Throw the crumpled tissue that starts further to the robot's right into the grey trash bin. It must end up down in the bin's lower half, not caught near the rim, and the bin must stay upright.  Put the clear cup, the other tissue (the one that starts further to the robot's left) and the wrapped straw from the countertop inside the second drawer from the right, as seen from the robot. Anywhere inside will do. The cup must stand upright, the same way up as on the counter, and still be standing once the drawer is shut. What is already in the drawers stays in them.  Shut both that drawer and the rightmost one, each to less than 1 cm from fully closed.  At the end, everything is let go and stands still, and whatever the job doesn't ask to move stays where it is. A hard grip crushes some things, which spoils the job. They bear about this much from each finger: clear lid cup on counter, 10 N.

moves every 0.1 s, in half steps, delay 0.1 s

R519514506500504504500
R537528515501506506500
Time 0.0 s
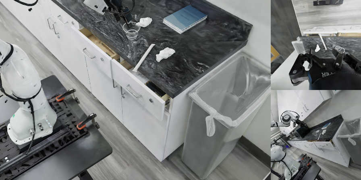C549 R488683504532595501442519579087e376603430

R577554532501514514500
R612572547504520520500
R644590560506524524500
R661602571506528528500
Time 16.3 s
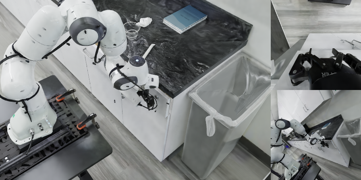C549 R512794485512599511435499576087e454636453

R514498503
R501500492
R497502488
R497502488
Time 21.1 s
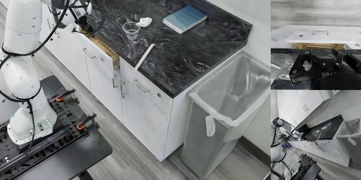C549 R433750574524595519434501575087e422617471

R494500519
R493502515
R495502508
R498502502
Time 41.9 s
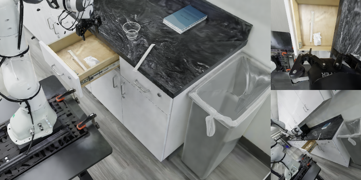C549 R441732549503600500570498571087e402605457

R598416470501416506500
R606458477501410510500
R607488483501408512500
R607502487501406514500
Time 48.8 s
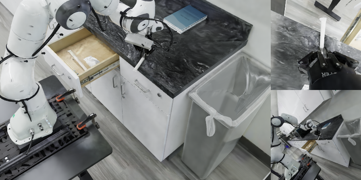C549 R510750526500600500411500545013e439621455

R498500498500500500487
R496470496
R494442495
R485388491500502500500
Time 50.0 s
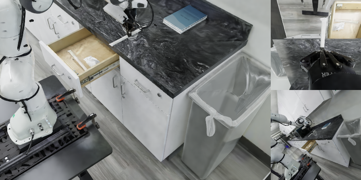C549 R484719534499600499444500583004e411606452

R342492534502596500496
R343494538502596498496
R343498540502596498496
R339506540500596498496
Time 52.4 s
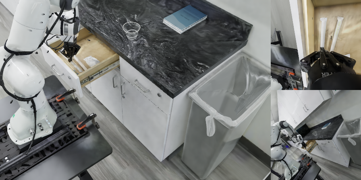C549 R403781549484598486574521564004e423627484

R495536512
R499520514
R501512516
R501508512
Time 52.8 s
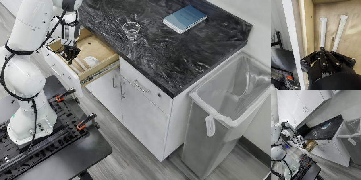C549 R402785550484598486574521564004e424630487

R499506506
R498504502e491500507
hold
hold
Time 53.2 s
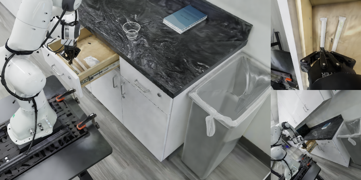C549 R402786551485598487574520564004e423631488

hold
R498498498
hold
hold
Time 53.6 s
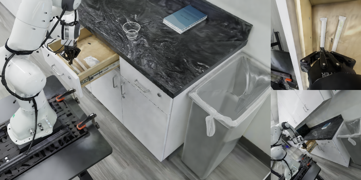C549 R402786551484598487575521563004e423631489

hold
hold
hold
R500498498500498500528
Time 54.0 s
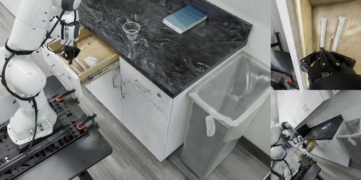C549 R402786551484598487575521563004e423631489

R500498498500498500528
R500498498500500498526
R502498498500500498518
R506470501500500498509
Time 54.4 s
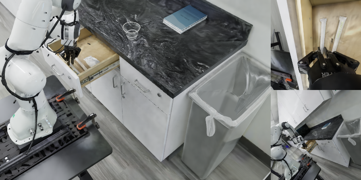C549 R402786551484598486574521564031e423630488

R511442507
R519390512
R527344512500500500500
R550314496508500501500
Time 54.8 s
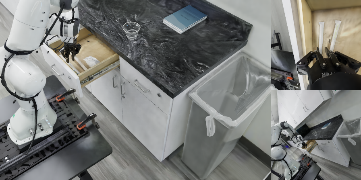C549 R402777555483598488574521564032e420625483

R568302478516500501500
R590310444528502502500
R595332418532502501500
R581384413526500496500
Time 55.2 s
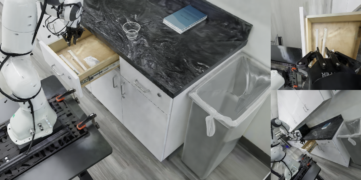C549 R411748557475597505575516565032e411612467

R594398408528502496500
R601398409532504499500
R627398417537506505500
R654402423541508509500
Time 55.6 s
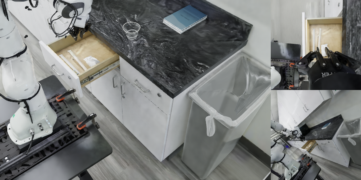C549 R427733548474594524576505564032e393604453

R669428433537510513500
R672456443534512521500
R675480457530512526500
R678492473531510531500
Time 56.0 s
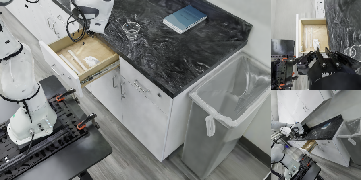C549 R453722538474586543581495559032e392603448

R684500486533510533500
R688506494535510535500
R677518509533508535500
R666528522533506533500
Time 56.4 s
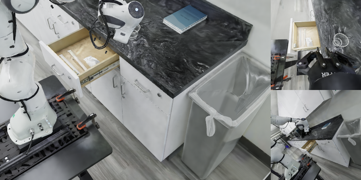C549 R480721533468575558585495553032e412607448

R640544546531504530500
R620556564530500528500
R599562574528498526500
R585562575526498524500e640618520
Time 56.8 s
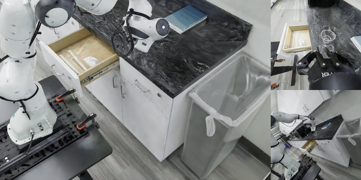C549 R498727539463564568586497550032e434617448

R561546555520498520500e600590518
R537528535513496515500
R520512518507496509500
R509500507503498508500
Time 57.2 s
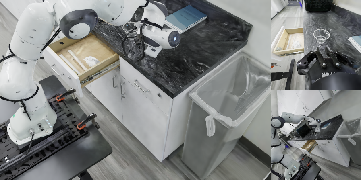C549 R505733546460556572586498550032e446626450

R504494502501498508500
R500496498501498508500
R502500498499500506500
R502506498499500506500
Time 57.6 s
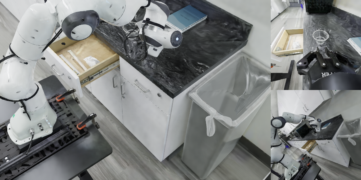C549 R506732546458554573586498551032e447628450

R500508498
R500506500
hold
hold
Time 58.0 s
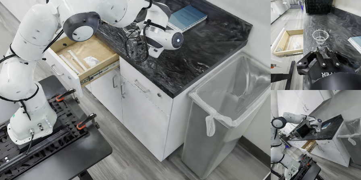C549 R506733546457553573586500551032e448628450

hold
R498498496
R496500496
R496500498
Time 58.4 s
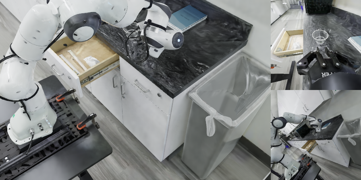C549 R506733546457554573586500551032e448629450

R496498498
hold
hold
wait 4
R493506511500500500540
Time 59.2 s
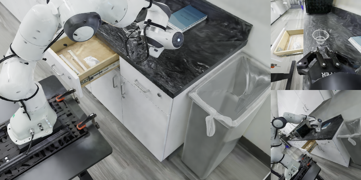C549 R506733546457554572586500551032e448629450

R486514527500500500540
R481524542500500500540
R478534552498502498540
R481542556498504498535
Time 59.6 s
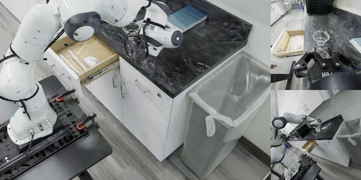C549 R503733550456554572585500553061e448629451

R483546556500504498526
R484546552500504498517
R488544549502506500509
R490542547502506500500
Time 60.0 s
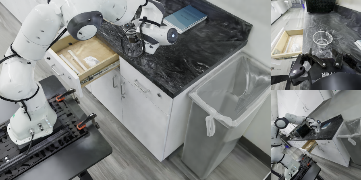C549 R499738556455555570584501554087e449631454

R492540547504508500500
R492538549504508500500
R492538549504508500500
R492538549504506498500
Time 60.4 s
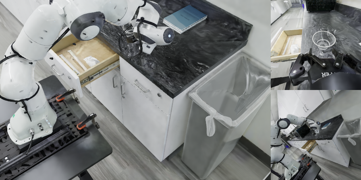C549 R496742561455555570585502553087e450633457

R494536547504506498500
R501528538504506498500
R508522527504506498500
R514516521506506497500
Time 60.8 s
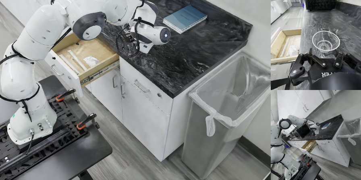C549 R493745565455556570585502553087e450634459

R517512517506506497500
R517512517506506497500
R515512517506506497500
R513512515504504498500
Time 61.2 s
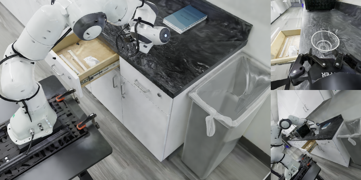C549 R494745566456555571586501552087e451635459

R507510511
R505506508
hold
hold
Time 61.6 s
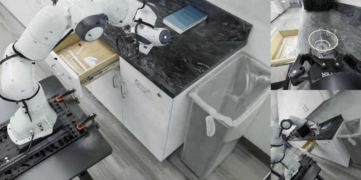C549 R495747568457554572586500551087e452636460

R500498496
R500498496
R497498494
R497498494
R498498496
R496498496
R496498496
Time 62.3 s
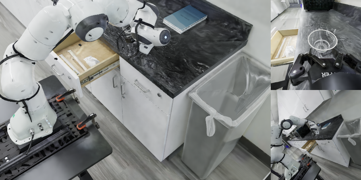C549 R496747568457555572586500551087e452637460

R496498496
R496496496
R498496496
R498496496500500500494
R496498496500500500494
R496498496500500500495
R496498496
R492494505
